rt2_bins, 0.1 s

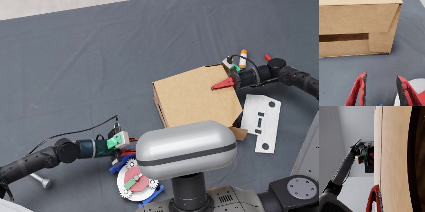R 434 -215 143, -7 100 -3, -1 -3 -100, 3. L 305 88 113, 0 -89 -46, -100 0 0, 31. Camera -26 80 1287, 36 -8 -93, -22 -98 0

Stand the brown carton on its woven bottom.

0 133 137 139 115 130 140 255 130 132 128 133 126 111 93
